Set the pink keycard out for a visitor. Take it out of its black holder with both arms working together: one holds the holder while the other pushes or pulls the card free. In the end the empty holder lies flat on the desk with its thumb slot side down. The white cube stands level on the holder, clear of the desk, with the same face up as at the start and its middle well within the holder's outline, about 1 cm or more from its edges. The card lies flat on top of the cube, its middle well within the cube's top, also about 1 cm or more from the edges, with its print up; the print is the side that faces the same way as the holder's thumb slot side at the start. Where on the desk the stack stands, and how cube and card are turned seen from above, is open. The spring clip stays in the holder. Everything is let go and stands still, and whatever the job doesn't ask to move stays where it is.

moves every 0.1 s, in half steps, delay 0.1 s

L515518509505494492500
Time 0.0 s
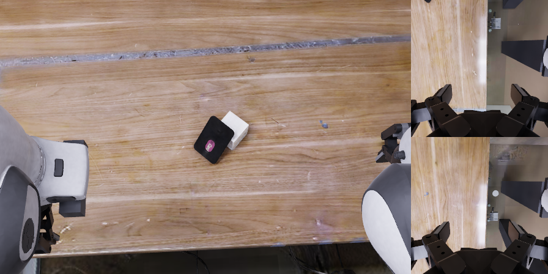C569 R567677294500600501508501400085e575592175 L441677286499600501505501400085e449592168

L530534521509488483500
L542552527514486477500
L544552530516484475500
L531532519511490485500
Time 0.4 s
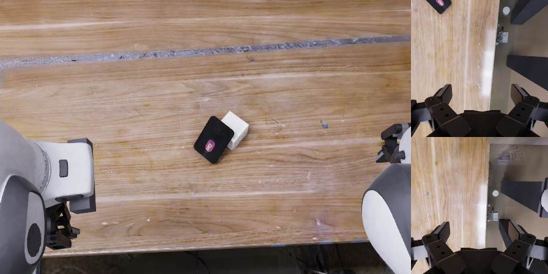C569 R567677294500600501508501400085e575592175 L447684290511599509515507401085e448591170

L529534518509490485500
L536538527512486479500
L530540523509490483500
L530542521511490483500
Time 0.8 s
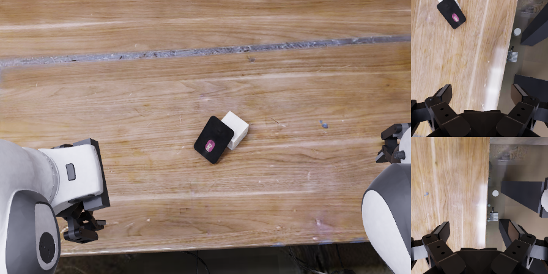C569 R567677294500600501508501400085e575592175 L454692294523596518525512404085e444590173

L538536529514486477500
L530536521511490483500
L530542521509490485500
L536534531514486479500
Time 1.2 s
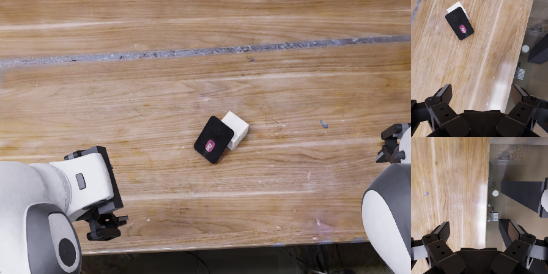C569 R567677294500600501508501400085e575592175 L460700299533590528535516408085e439587181

L530538521511492483500
L527544518511490485500
L534534531514486477500
L528538524511490485500e489494587
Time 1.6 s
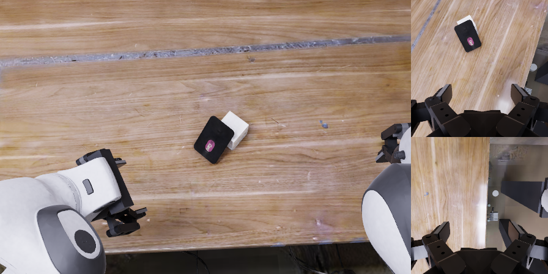C569 R567677294500600501508501400085e575592175 L467706303542582538545518412085e433586193

L530546525509488485500e534490597
L535542537516484477500
L528536528514488481500e551496568
L533546533516484479500e566500578
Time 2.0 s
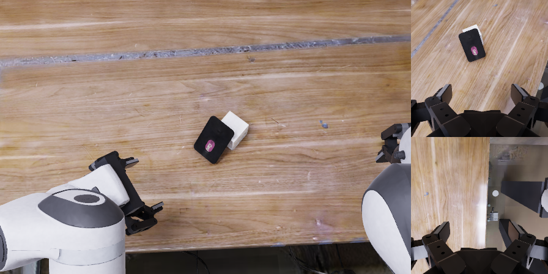C569 R567677294500600501508501400085e575592175 L473714307548574546554517417085e436585208

L539550537518482477500
L522538524511490487500
L520536522511490487500
L529536532514486479500
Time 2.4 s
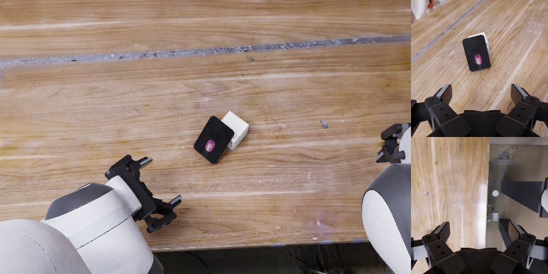C569 R567677294500600501508501400085e575592175 L479723313552563558564516425085e449586223

L522540524511488485500
L521546518509490487500
L522524526511488483500
L520536522511490485500
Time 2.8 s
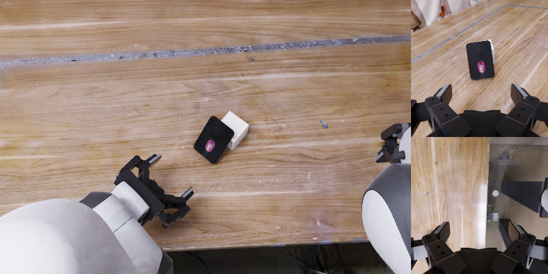C569 R567677294500600501508501400085e575592175 L484730318554551567572513432085e460590233

L513532511505494492500
L511516517505494492500
L507512515505494492500
L507520511507496493500
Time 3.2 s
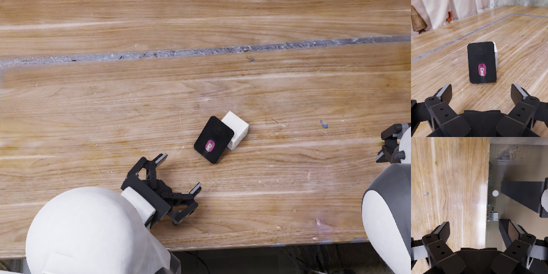C569 R567677294500600501508501400085e575592175 L487735321554543572577511437085e468596241

L507520509504496494500
L507512511502496494500
L505510510502496496500e498512520
L505512508504496496500e498514524
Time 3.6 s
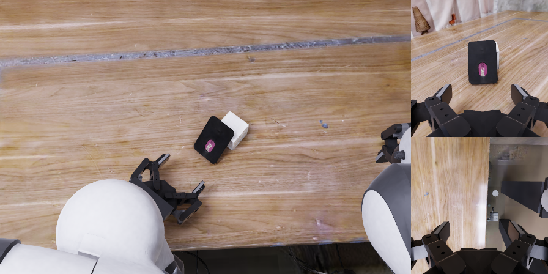C569 R567677294500600501508501400085e575592175 L489738322554539575579509439085e472600245

L503514508504496494500
L504510504
L504506502
hold
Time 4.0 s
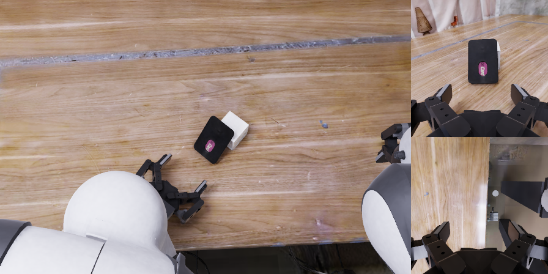C569 R567677294500600501508501400085e575592175 L489740323553536576580508440085e472602249

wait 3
L507502513498502498495
L516504523496506494495
L525508534495512492500
L525514534495514492500
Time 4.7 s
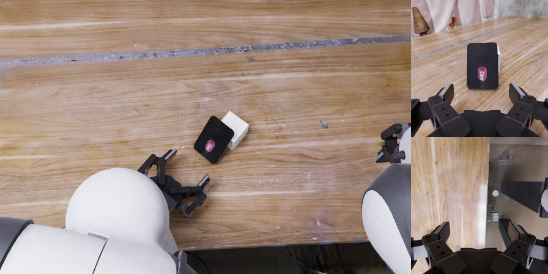C569 R567677294500600501508501400085e575592175 L492740326556535575579505438080e473603250

L529516534495512490500
L531516535495512490500
R485508517499500514500 L528516528496508494500e498522526
R471514536498500526500 L520514526e494516520
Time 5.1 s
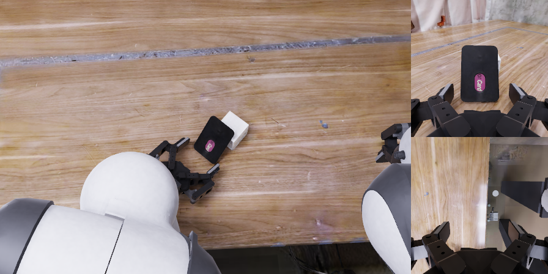C569 R566677294499600501508501400085e575592177 L498742333565534568573497432080e475608255

R460522553497500536500 L515510517
R457522557497500538500 L515510515
R452520552497500540500 L509510509500500500470
R454518552497498540500 L504506502500500500470
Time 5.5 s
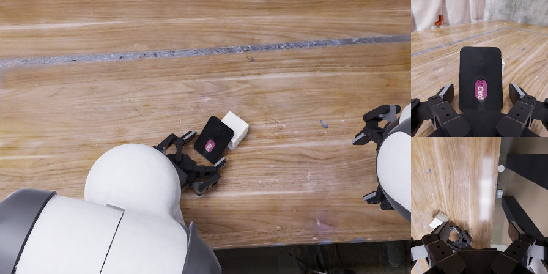C569 R558681304473596499507501400085e578587189 L501744337565534568573497431078e475610257

R452520552497498540500 L500504498500500500474
R451520554497500540500 L500502500500500500482
R452520552499500540500 L496488496500500500489
R450518552499500540500 L493474491500500500489
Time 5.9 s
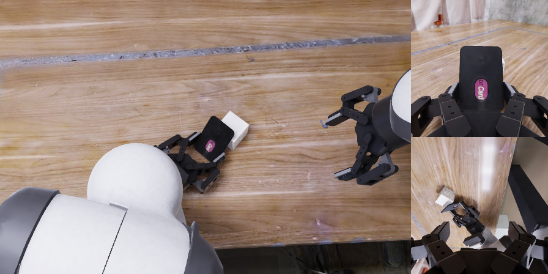C569 R550684313450586497507500400085e580584204 L501744337565534568573497432061e475611258

R450516548497500540500 L487452487502514496489e461468485
R448516548497500538500 L485442487507526491490e452472492
R446516548497500538500 L474438494507532485490
R446516546499500540500 L477442490507534485490
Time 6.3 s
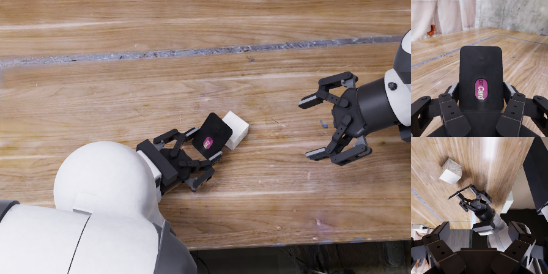C569 R537688324425566495506500400085e576585224 L499734336574528561564496423061e468606255

R446516544499498540500 L489442491507536487490
R444516542497500540500 L486440499507534487490
R441512537497500540500 L480440500507534487490
R439512535499500538500 L480442502507534485490
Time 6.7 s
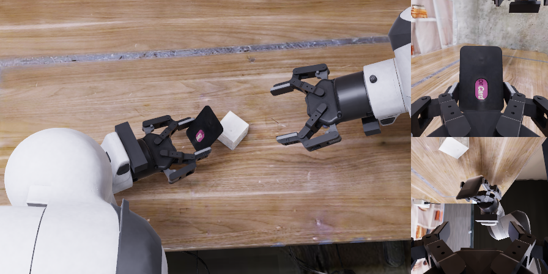C569 R525692332409541494506500400085e569590243 L496721335589517542543496410061e461605257

R466508521498500522500 L488470501503522490490
R469506516499500518500 L492478503503518492490
R465496513500500524500 L496472500505520492490
R459504513498500526500 L488462505505522492490
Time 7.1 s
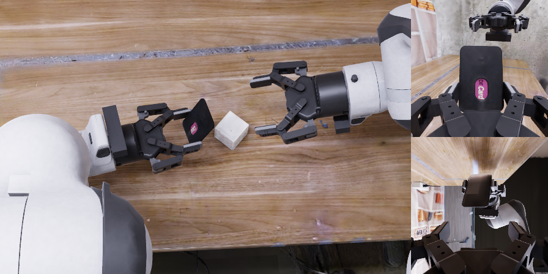C569 R517692336403523494506500400085e566596254 L493713335596508527527497404061e458607259

R477514510499500512500 L484482505500512496490
R481500507499500510500 L496488500500510496490
R482492503499500512500 L500488498502512496490
R478502502499500514500 L494482504502514496490
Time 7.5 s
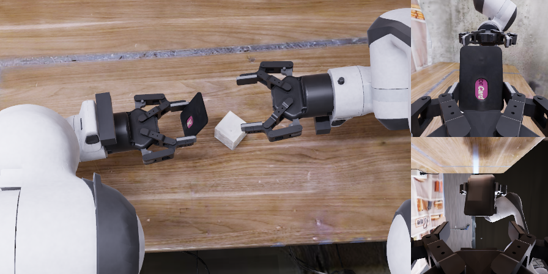C569 R511693338401511494506500400085e564599259 L492708336598505517517498402061e456608261

R482508503499500510500 L490486503500510496490
R486500503499500508500 L494490500502508496490
R488498503499500508500 L498492500502508496490
R486502503499500508500 L496490502500508496490
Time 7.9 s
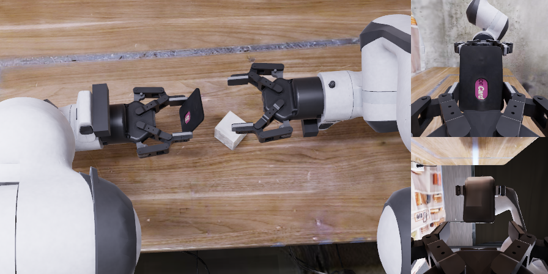C569 R507693338400504494506500400085e563602262 L491705336599502511511499401061e455610263

R486504503499500508500 L492490501500508496490
R492502501 L496494500
hold
hold
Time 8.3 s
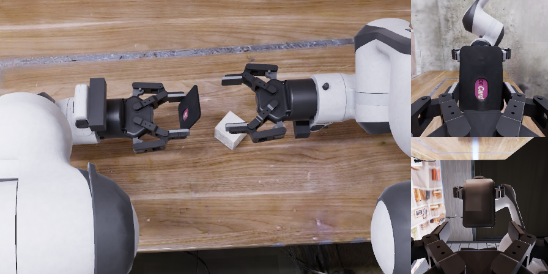C569 R505694338400500494506500400085e563603264 L490703337600500507507500400061e454611264

hold
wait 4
R486502499502498502490
R474506500502494502490
R462506499502494504493
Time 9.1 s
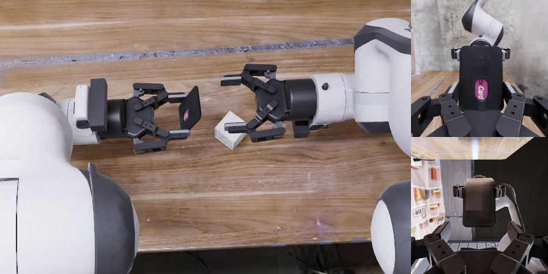C569 R504694338400499492508500400078e563604264 L490703337600500507507500400061e455611264

R460504501504494504500
R464500499
R468502499
R476502500
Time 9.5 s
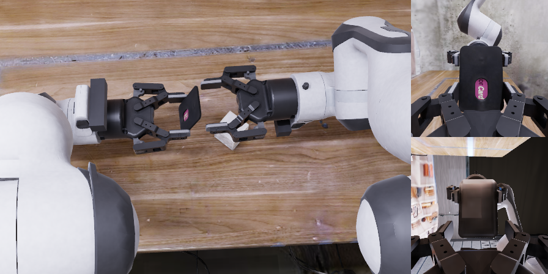C569 R496694337401497488512503401075e560606266 L490703337600500507507500400061e455611264

R480500498
R490498501500502498475
R498500502500502498475
R500498502498500500478
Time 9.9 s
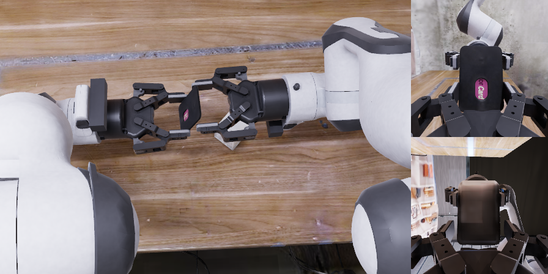C569 R493695337401498489511503401068e559606266 L490703337600500507507500400061e454611264

R500500500498500500487
R500500500500500500489
R500500500500500500489
R500500500500500500489 L500500500500500500514
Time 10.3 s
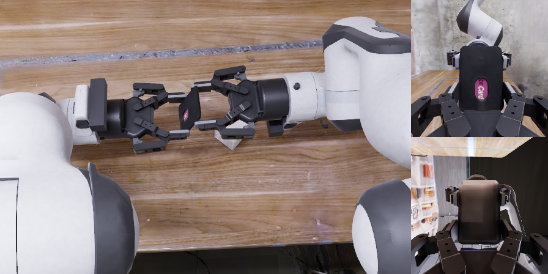C569 R493695337401498489511503401061e559606266 L490703337600500507507499400061e454611264

L498500500500500500510
L490498499502498496510
L482498499502496494500
L484500499500498494500
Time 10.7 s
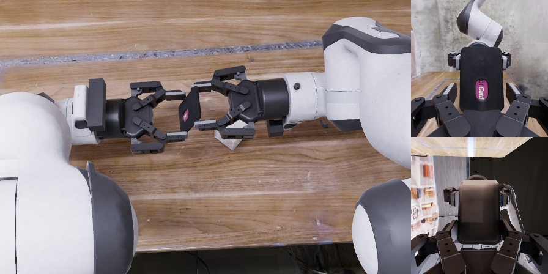C569 R493695337401498489511502401061e559606266 L489703337600498507507500400071e454611264

L492496499500498494500
L498488500503498492500
L494486500503496492500
L492488497503496492500
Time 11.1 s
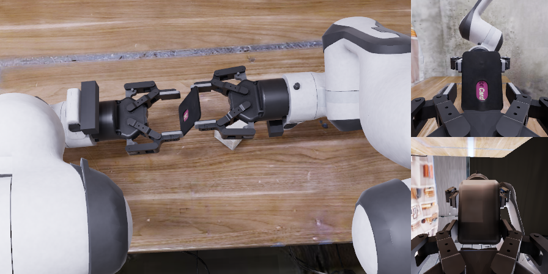C569 R493695337401498489511502401061e559606266 L487701337599493509509501400071e452612265

L496488498501496492500
L500494498
hold
hold
